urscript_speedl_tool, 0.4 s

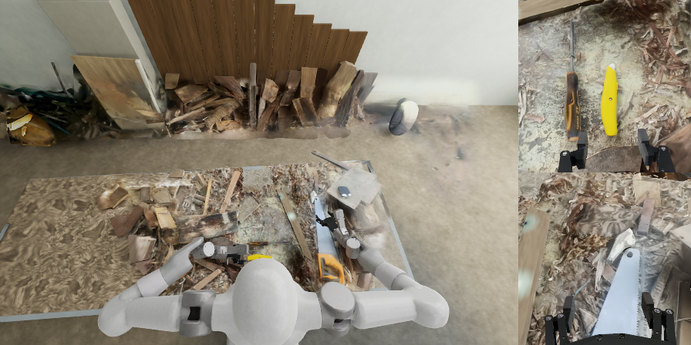R 371 1217 362, -30 51 80, 94 2 34, 70. L -78 1163 142, 64 77 4, 7 -1 -100, 53. Camera 1331, 0 88 47, 100 0 0

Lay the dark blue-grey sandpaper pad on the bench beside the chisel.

speedl(in_tool([0.059, 0.263, 0.066, -0.27, -0.40, 0.16]), a=5) # right
rq_move(0) # right
speedl(in_tool([0.006, 0.001, -0.013, 0.00, 0.00, 0.00]), a=5) # left
rq_move(61) # left
